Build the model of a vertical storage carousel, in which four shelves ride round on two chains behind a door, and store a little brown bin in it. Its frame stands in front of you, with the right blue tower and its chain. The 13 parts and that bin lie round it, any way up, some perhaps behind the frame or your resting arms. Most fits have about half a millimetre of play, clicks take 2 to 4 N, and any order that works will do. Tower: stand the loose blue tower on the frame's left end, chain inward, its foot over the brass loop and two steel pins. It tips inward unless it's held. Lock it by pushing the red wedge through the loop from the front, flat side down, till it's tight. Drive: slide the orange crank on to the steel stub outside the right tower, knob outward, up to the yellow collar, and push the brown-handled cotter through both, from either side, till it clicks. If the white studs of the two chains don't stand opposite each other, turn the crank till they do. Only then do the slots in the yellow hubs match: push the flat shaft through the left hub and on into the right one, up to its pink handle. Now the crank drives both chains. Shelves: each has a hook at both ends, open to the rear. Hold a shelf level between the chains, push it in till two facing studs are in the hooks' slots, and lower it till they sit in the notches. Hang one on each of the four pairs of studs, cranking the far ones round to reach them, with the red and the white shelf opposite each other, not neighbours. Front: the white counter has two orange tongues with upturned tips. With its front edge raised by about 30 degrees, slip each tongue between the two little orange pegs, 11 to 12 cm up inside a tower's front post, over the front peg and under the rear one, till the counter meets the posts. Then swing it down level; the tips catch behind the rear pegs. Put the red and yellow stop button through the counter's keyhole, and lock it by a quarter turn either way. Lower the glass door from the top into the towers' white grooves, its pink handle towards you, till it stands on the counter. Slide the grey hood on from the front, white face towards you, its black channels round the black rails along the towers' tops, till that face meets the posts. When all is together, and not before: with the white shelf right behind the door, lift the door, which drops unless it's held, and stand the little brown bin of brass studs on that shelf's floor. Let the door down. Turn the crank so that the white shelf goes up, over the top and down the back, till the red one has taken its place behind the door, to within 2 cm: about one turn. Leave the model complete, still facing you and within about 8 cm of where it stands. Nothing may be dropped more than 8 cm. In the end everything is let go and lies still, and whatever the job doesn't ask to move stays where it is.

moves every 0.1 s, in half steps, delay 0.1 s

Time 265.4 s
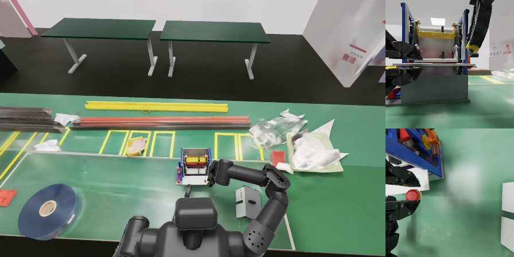C550 R528792371481598502492501400028e600711333 L498801374524502597501600498018e421774265

R475494514506472470490
R482496522505476469490
R490500528502488470490
R499502526500500473490e414456528
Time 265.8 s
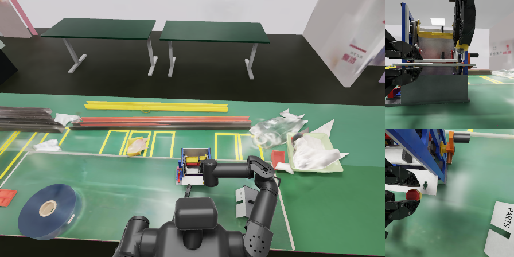C550 R523791374503600504512503401028e583702343 L498801374524502597501600498018e421774265

R503502524500504476490e423462519
R502498521502502484490
R504502512501504488490
R508504510498510489490
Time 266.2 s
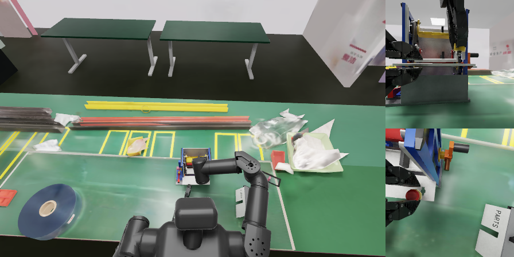C550 R523792377515599503510502401028e571697346 L498801374524502597501600498018e421774265

R505506511499510487490
R505506513499510487490
R505506511499510487490
R504504508500508493490
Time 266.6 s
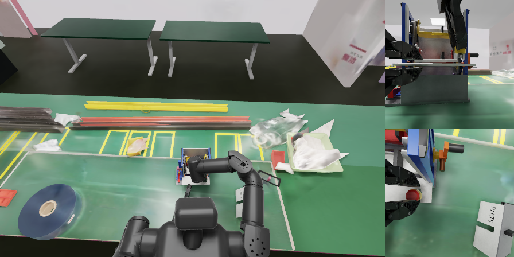C550 R524793380525597501502500400028e563697347 L498801374524502597501600498018e421774265

hold
Re496490499
Re496490499
R502496504
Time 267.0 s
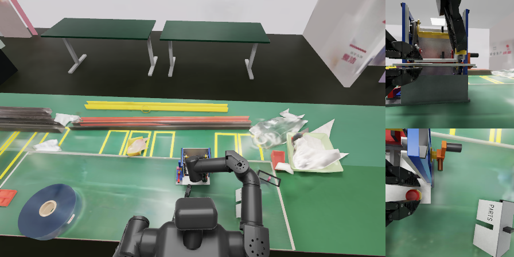C550 R524794380525597500501500400028e561697347 L498801374524502597501600498018e421774265

hold
hold
hold
hold
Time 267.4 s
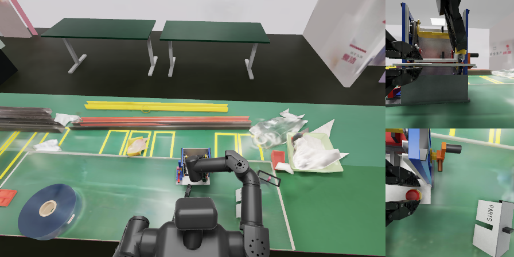C550 R524793380526597500501500400028e560696347 L498801374524502597501600498018e421774265

hold
hold
hold
R500506500
R500512500
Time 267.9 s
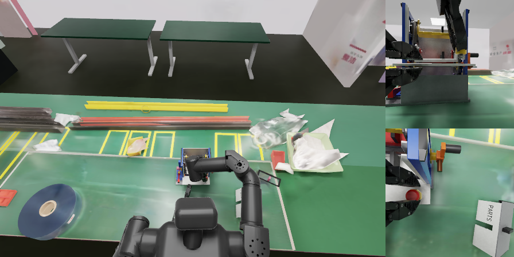C550 R524793380525597500501500400028e560696347 L498801374524502597501600498018e421774265

R500510497
R500510497
R498512499
R498510499
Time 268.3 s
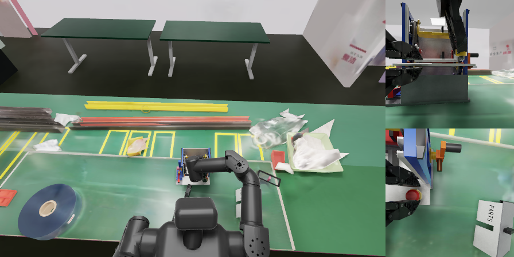C550 R524795380525597500501500400028e560697347 L498801374524502597501600498018e421774265

R500512497
R500514500e490498500
R500510497e488496499
R502506501
